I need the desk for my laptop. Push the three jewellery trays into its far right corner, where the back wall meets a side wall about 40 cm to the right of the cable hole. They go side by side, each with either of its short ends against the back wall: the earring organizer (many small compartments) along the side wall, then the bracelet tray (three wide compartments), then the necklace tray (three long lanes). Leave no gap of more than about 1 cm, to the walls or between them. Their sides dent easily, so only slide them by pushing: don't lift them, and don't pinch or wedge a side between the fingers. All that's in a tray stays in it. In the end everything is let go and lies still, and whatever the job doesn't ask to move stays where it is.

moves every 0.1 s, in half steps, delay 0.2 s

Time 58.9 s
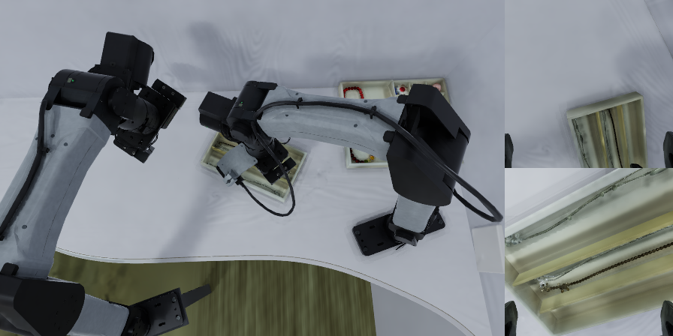C574 R494671302506600504434501575097 L442644312502596528556475579098

R447494460494474505500 L469440493521504498500
R443496458494474505500 L470446489519506499500
R436496456494472505500 L466446488518504497500
R452496463494478505500 L479456494515504498500
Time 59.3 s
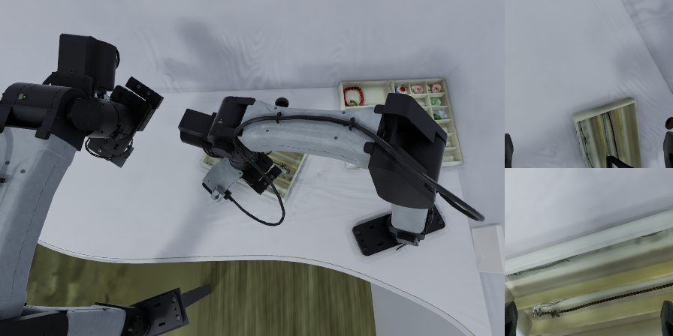C574 R485672296504600503424501565097 L435636309501593537556469577098

R463494470494482505500 L489476501509504496500
R467494478496484505500 L496492507505504497500
R460494480496486505500 L495498509
R462496479496486505500 L495498511503502497500
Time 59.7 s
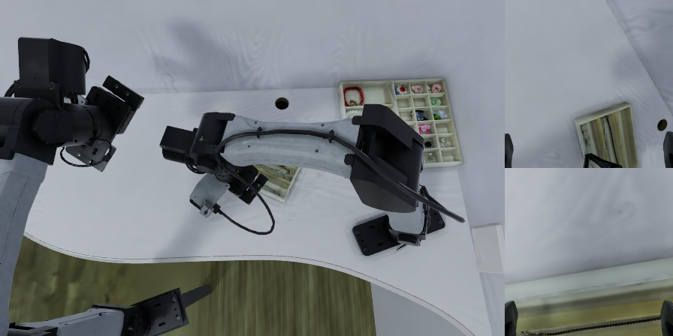C574 R478673291502600502418500557097 L431630307501591542555465576098

R472494481497490503500 L499498510
R484498489497494503500 L503498511504504495500
R489502495 L507498510504504495500
R493508496 L507498510504504495500
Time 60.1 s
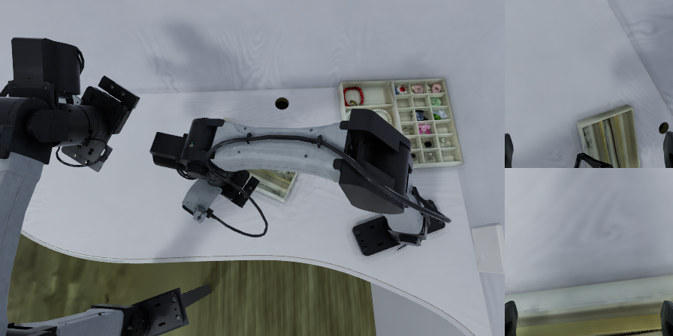C574 R474674289501600502416499554097 L429630307500591541555465576098

R493514496 L507498510503504497500
R495520496496498499500 L507498510503504497500
R495520496 L505498510
R495514496 L505498510
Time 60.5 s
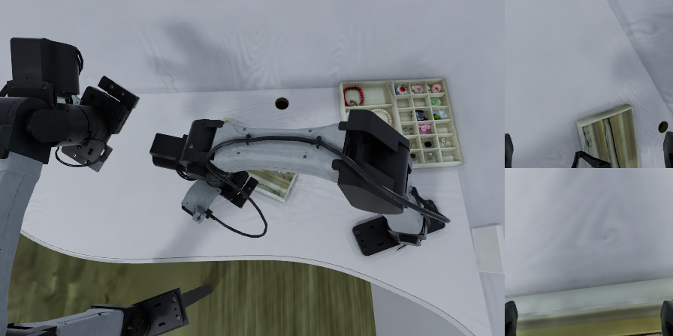C574 R473675289500600502416499554097 L429630307501591541555465576098

R495504496 L503498511
R495500496 L501498511
R495500496 L500498508
R497500497 L500500506
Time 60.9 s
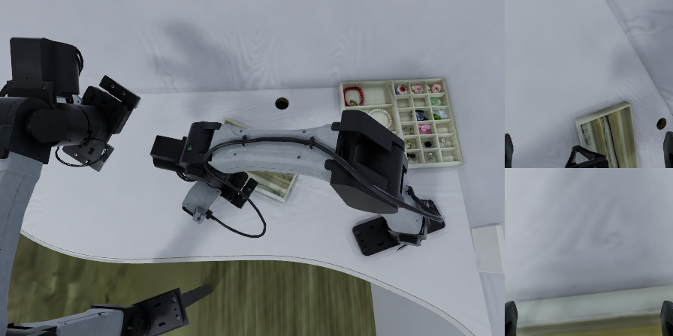C574 R473677289501600502416500554097 L430630307502591542555464575098

R497500497 L498500506
L499500504
hold
hold
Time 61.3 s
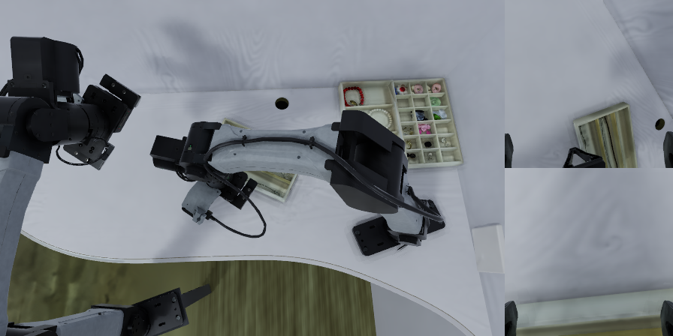C574 R473677288501600501415500553097 L430631308502591542555464575098

L499496502
hold
hold
hold
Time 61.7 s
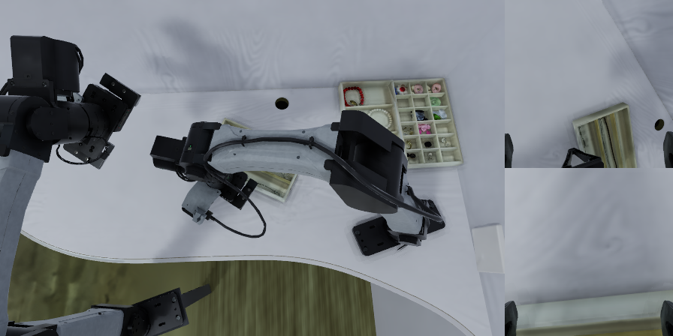C574 R473677288501600501415500553097 L430630308503590543555463575098

hold
R506480514501494504500
R517462528502488507500
R532456547504486507500
R548448564504486507500
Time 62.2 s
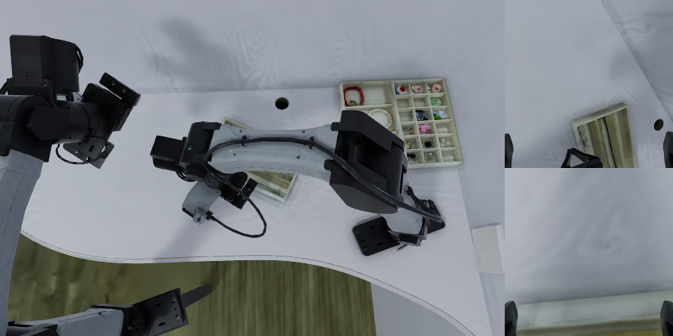C574 R473677289501600500414500550097 L430630308502590543555463575098

R551452561505488506500
R553458561503486505500
R557468560503486503500
R561472562504486501500
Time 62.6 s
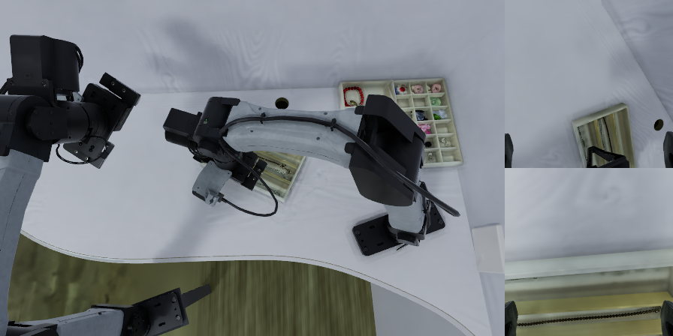C574 R479672299497600502412497547097 L430630308502590543555463575098

R560472565503488503500
R558474565505486504500
R557478562505486504500
R559486563503488503500
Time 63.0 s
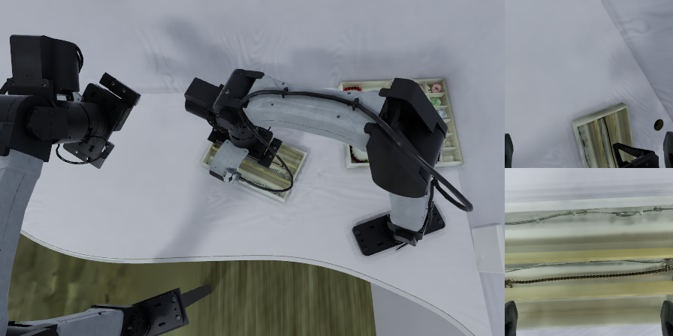C574 R487670310497600502410497543097 L430630308502590543555463575098

R556492564503490503500
R553496561503490503500
R537492538503492503500
R529496529503494503500
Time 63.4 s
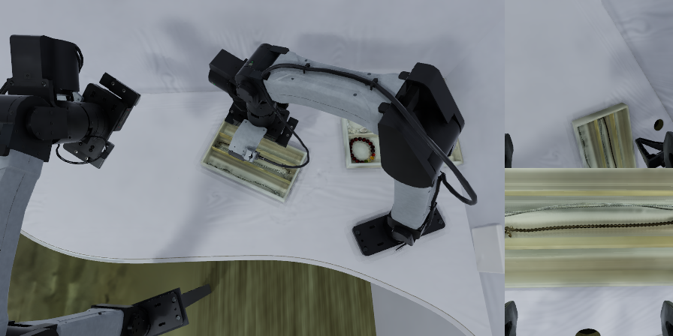C574 R496671322498600502409497541097 L430630308502590543555463575098

R526498524
R526502524501500502500
R528502525
R521508514500502500500
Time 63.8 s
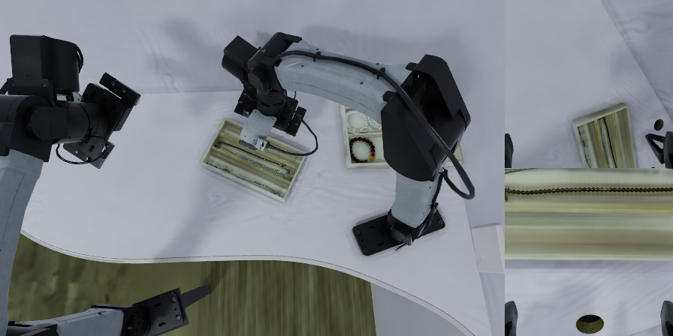C574 R499672327497600503408496539097 L430630308502590543555463575098

R514512502
R510516495499500498500
R510520495497502497500
R510522495497502495500
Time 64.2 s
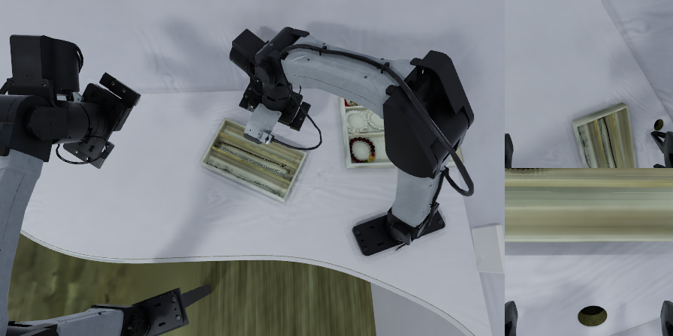C574 R501673329496600503409495540097 L430630308502590543555463575098

R510526495495504494500
R512522493495504494500
R512516493497504495500
R512510493
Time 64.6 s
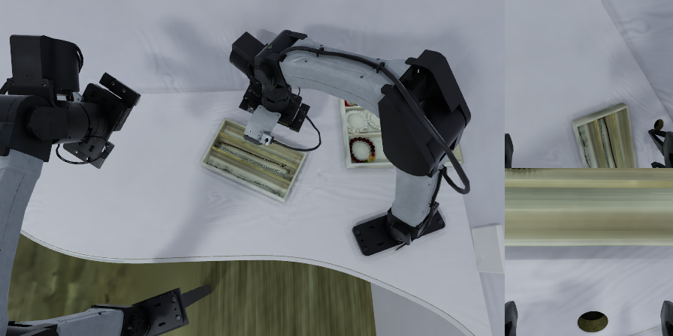C574 R501675329497600502409496540097 L430630308502590543555463575098

R510506493
R510506493
R512506493
R510504495
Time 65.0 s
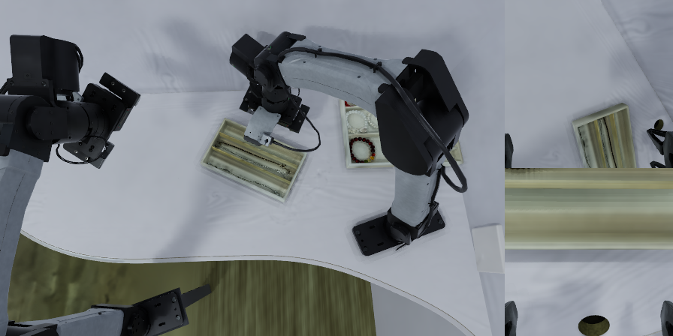C574 R501676329497600502409497540097 L430630308502590543555463575098

R507500498
R502496501
R502496501
R502496501
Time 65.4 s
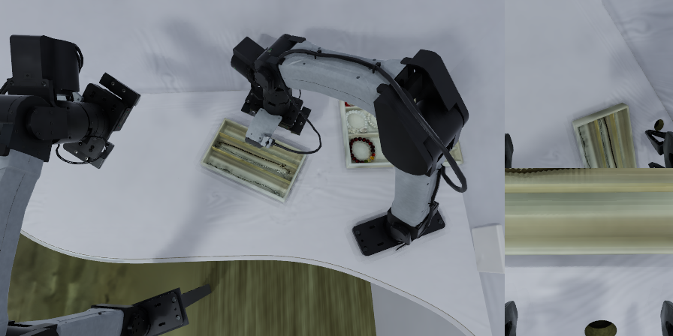C574 R502677328499600501409498542097 L430630308502590543555463575098

R502496501
R502496501
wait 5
R499514502501496502500
R499530504505494506500
R499542504503496505500
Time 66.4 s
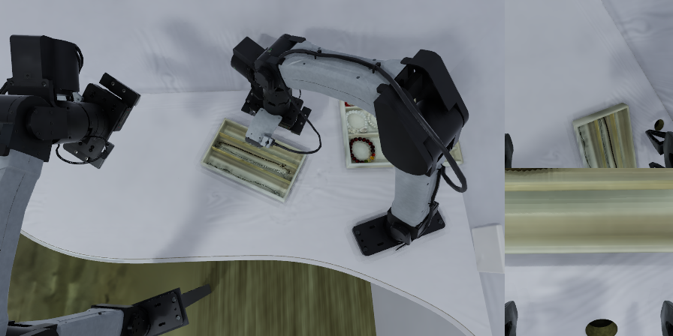C574 R502677328499600501409499542097 L430630308502590543555463575098

R496544507505498506500
R488528507505500506500
R488522499
R484508491503502505500
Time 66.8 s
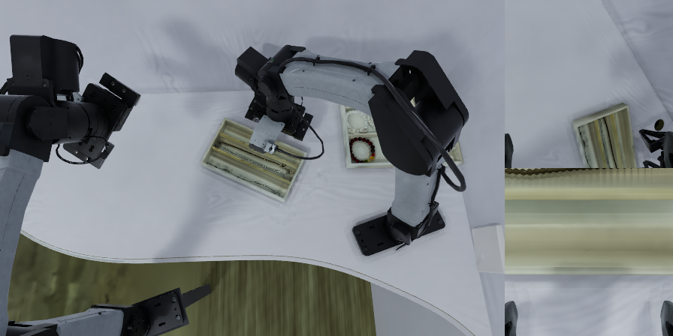C574 R504683327499600501409499541097 L430630308502590543555463575098

R484500485503504503500
R478494477503512505500
R477488472503518505500
R478490462503524505500
